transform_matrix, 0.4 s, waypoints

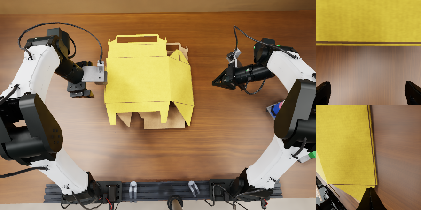R 373 -191 81, 4 73 -68, -11 -68 -73, 0. L 363 262 91, -1 -26 -97, -100 -2 1, 77. Camera 61 29 791, 31 -1 -95, -2 -100 0
right matrix: 0.993 -0.112 0.043 0.373 -0.108 -0.675 0.730 -0.191 -0.053 -0.729 -0.682 0.081; gripper: 0.000
left matrix: 0.023 -1.000 -0.005 0.363 -0.966 -0.021 -0.259 0.262 0.259 0.011 -0.966 0.091; gripper: 0.077

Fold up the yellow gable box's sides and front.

right matrix: 1.000 -0.011 -0.025 0.373 0.012 -0.652 0.758 -0.172 -0.025 -0.758 -0.651 0.062
left matrix: 0.025 -1.000 -0.006 0.363 -0.966 -0.022 -0.258 0.262 0.258 0.012 -0.966 0.091; gripper: 0.078
